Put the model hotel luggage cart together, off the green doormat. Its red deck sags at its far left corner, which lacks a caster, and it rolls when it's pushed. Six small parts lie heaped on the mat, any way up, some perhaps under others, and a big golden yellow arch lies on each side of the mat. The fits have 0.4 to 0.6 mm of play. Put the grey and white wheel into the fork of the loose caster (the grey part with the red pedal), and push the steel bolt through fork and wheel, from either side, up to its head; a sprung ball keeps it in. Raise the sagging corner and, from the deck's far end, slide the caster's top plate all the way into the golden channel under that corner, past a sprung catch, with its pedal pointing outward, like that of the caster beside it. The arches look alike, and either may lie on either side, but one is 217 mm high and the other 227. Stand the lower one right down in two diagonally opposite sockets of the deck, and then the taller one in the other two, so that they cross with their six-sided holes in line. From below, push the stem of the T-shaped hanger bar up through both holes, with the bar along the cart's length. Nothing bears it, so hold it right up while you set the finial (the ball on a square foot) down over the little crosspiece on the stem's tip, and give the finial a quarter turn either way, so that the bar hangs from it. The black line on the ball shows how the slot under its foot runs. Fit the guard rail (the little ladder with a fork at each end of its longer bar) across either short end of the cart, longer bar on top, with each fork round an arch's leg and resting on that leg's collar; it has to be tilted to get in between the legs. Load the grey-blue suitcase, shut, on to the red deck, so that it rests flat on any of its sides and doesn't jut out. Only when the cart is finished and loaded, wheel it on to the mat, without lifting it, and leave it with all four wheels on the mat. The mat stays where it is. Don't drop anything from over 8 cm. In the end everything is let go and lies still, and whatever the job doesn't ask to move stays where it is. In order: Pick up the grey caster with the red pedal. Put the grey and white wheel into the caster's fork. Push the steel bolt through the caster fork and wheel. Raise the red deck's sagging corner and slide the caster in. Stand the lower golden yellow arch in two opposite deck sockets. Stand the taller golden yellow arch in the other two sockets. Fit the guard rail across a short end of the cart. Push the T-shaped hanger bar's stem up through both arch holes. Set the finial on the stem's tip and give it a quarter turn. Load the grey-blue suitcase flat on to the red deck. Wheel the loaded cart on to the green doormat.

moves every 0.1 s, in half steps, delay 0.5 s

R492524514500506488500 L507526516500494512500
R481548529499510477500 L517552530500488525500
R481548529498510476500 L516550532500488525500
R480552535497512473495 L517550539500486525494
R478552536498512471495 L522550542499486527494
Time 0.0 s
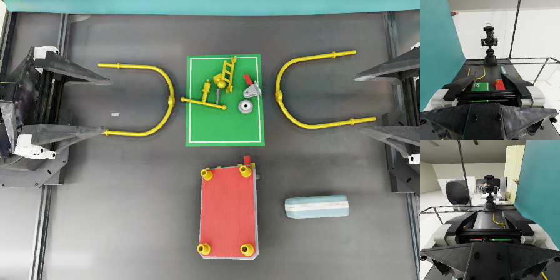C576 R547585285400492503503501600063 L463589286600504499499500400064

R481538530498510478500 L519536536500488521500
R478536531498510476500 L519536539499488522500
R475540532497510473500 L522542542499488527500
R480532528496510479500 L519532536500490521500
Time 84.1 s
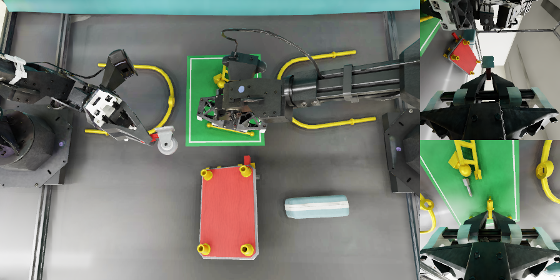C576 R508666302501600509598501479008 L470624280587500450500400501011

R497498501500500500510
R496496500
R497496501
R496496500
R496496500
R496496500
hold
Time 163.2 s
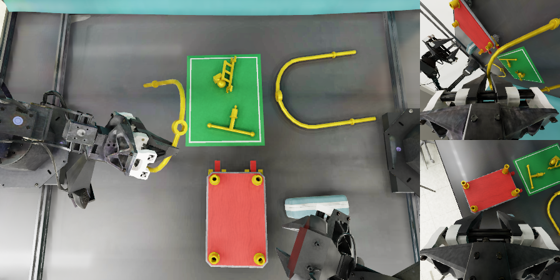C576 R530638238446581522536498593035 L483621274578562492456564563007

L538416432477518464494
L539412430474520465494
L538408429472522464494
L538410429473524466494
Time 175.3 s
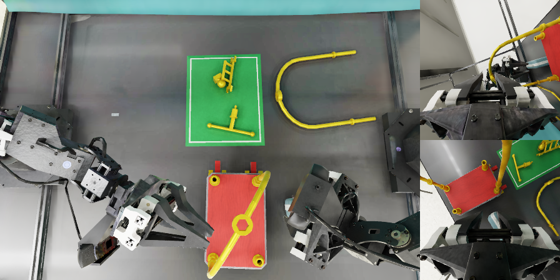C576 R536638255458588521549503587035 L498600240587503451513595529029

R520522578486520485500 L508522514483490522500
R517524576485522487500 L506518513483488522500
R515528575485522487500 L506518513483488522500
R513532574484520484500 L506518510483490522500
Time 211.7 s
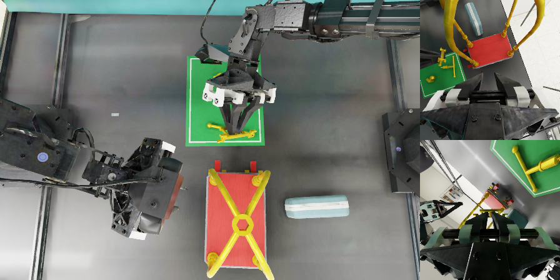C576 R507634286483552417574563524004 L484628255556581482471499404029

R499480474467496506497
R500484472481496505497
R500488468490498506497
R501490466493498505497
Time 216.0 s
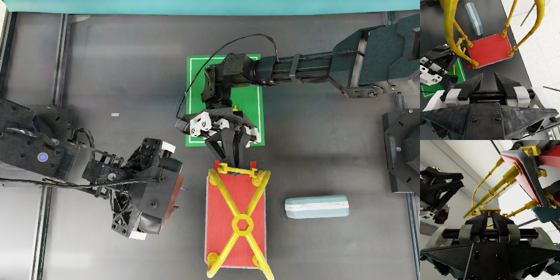C576 R507627266515485402570571500004 L484628255556581482471499404029

R500512500
R500512500
R500512500
R501512498
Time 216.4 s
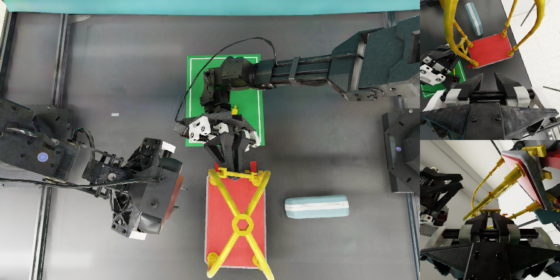C576 R507627264515485402570571500004 L484628255556581482471499404029

R500508500
R500506500
hold
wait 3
R502502501497496489497
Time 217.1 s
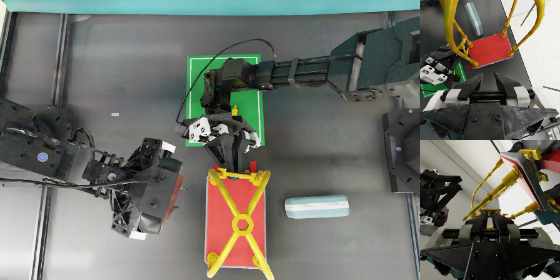C576 R507628264515485402571571499004 L484628255556581482471499404030

R502506501497494477497
R503508502496496470497
R502506504496498470497
R503510502497498469497
R503510502498498467497
R503510502498500467497
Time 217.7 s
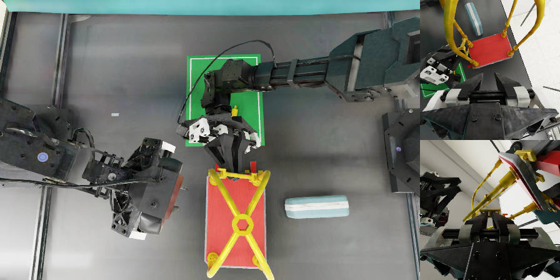C576 R507629264515482403576565500004 L484628255556581482471499404030

R503510502500500468497
R505514503502500464497
R507522504502498460497
R510528503501498457497
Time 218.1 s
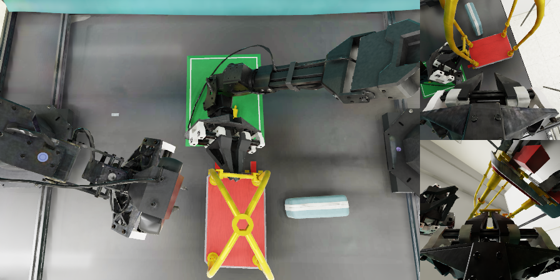C576 R508631264512479403587550500004 L484628255556581482471499404030

R511534504502498455497
R511538504502498453497
R500500500500500500497
R500500500500500500497
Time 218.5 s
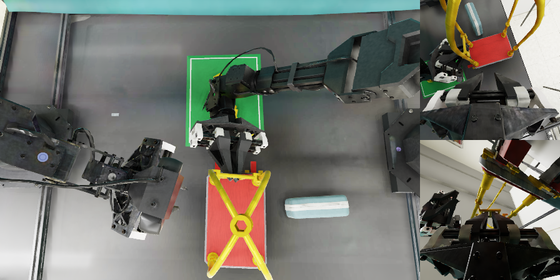C576 R507630264509476403592539498004 L484628255556581482471499404030

R502504501
R501504503
R501506503
R501494503
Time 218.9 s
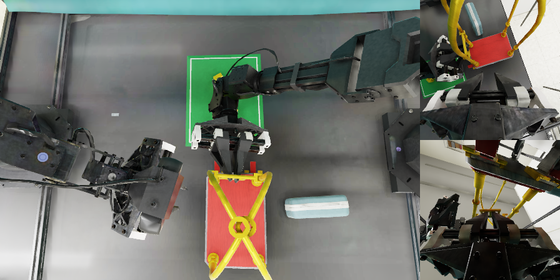C576 R507629263506474404596527498004 L484628255556581482471499404030

R501482503
R499480502501500510497
R499478502502500522497
R497474501503498531497
R497470501503498536497
R498470499503498536497
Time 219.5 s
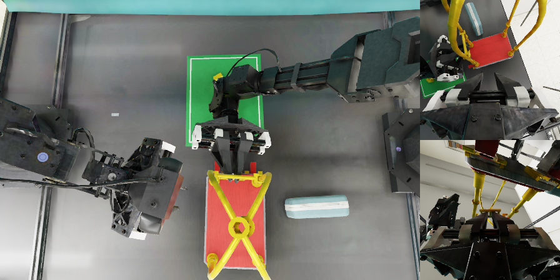C576 R507629263505474404596527498004 L484628255556581482471499404030

R498472499503496536497
R498470499503496536497
R498470499503498536497
R498472499503498536497
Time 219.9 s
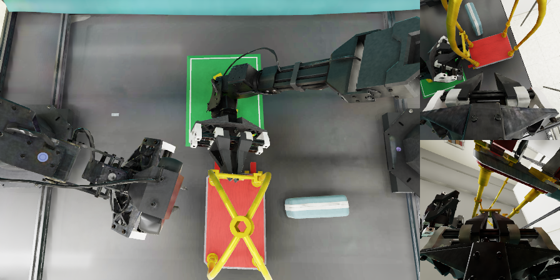C576 R507628264508474404592539497004 L484628255556581482471499404030

R498472499502498538497
R498470499503498539497
R498472499504498537497
R498472499504498537497
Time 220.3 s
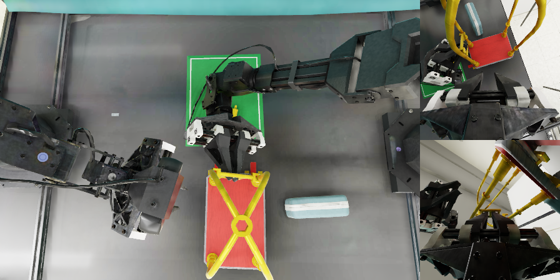C576 R507626264512476404584554497004 L484628255556581482471499404030

R498470499503498539497
R498468499502498538497
R498470499503498539497
R501472498503498527497
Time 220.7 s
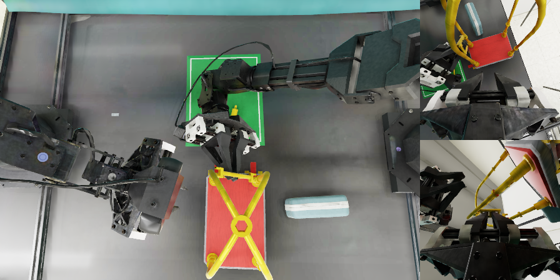C576 R506624264516479404572569497004 L484628255556581482471499404030

R501474498503498515497
R500474500503498511497
R500476500503498511497
R500476500501498510497
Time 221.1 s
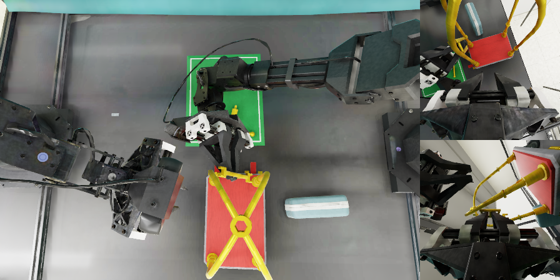C576 R506622264520484403556583497004 L484628255556581482471499404030

R500478500502498508497
R500482500502498505497
R501488498
R500494500
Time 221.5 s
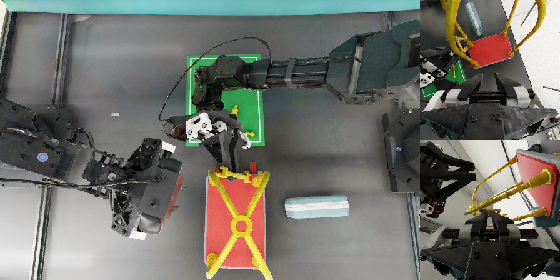C576 R506622264521485403553585498004 L484628255556581482471499404030

hold
hold
hold
hold
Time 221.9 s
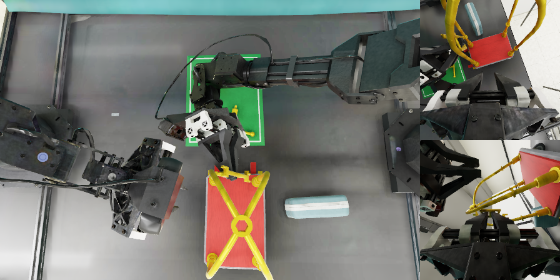C576 R506620264522486404550587499004 L484628255556581482471499404030

R501510503501502494497
R503518502500500488497
R503526502500500484497
R505530503500502479497
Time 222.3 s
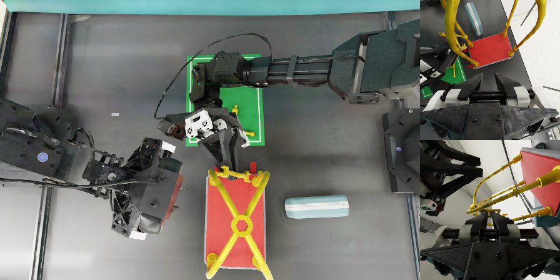C576 R506619263522486404550587499004 L484628255556581482471499404030

R505536503499502477497
R504540505499502477497
R503534506498502483497
R503536506498502483497
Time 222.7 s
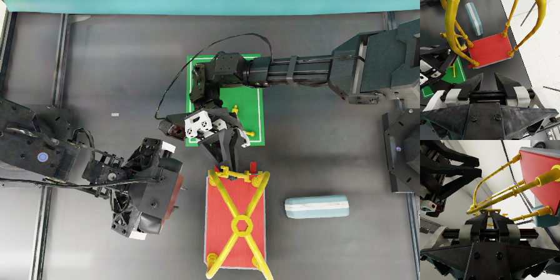C576 R506619263522486404552585500004 L484628255556581482471499404030

R503538506499502481497
R503540506499502481497
R503540506499502481497
R502540508500502479497
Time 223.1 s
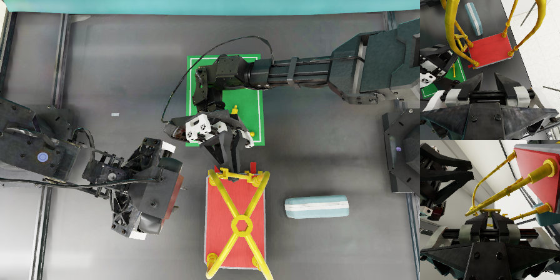C576 R506621263521485403559581500004 L484628255556581482471499404030

R502538508499502481497
R503534506499502486497
R502528508497502489497
R502526508499502490497
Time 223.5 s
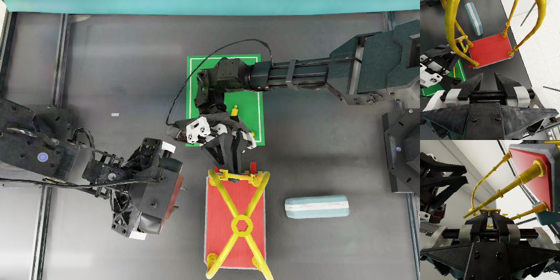C576 R507624263521484404564577501004 L484628255556581482471499404030

R502524508499502490497
R502524508498502492497
R502524508498502492497
R502518505498502495497
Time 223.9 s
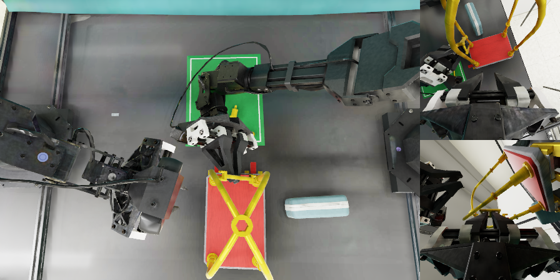C576 R507626263520483403568574501004 L484628255556581482471499404030

R502510504
R502506501
hold
hold
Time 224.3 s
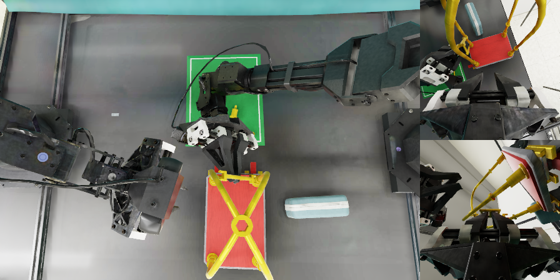C576 R507627263519482403569572501004 L484628255556581482471499404030

hold
hold
R499500502500502488497
R499502502499502477497
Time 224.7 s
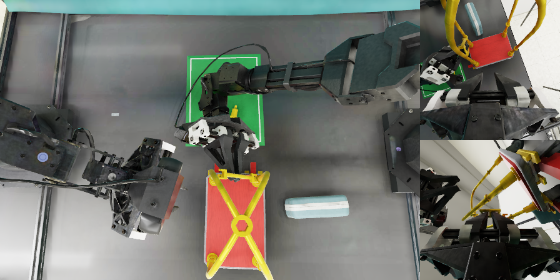C576 R507629264518482403571571500004 L484628255556581482471499404030

R497504501500500468497
R499504502500500468497
R499506502498502467497
R500510500498502467497
R500510500498500467497
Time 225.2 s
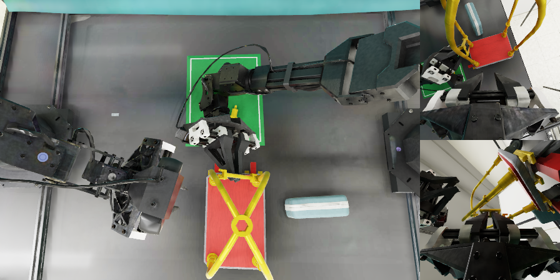C576 R508630264517481403575566500004 L484628255556581482471499404030

R500510500497500469497
R503516499499500465497
R507522499500498459497
R509530500502498455497
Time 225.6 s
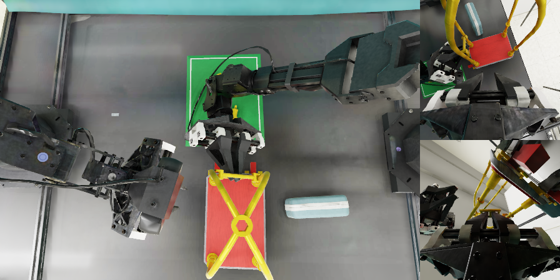C576 R508631264512478403587550500004 L484628255556581482471499404030

R509536500501498454497
R511540501502498453497
R511544501501498450497
R511550504503498451497
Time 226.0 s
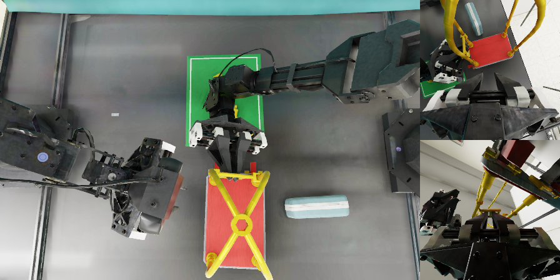C576 R507629264508474404592538498004 L484628255556581482471499404030

R511556504503496451497
R511556504502496460497
R513562505503498470497
R513566505503498474497
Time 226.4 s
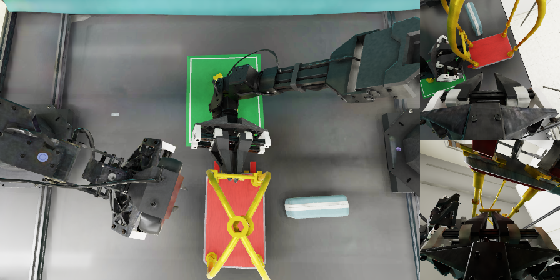C576 R507629264504472404598522497004 L484628255556581482471499404030

R513574505505498475497
R513572505505498475497
R513572505503498474497
R513572505503498474497
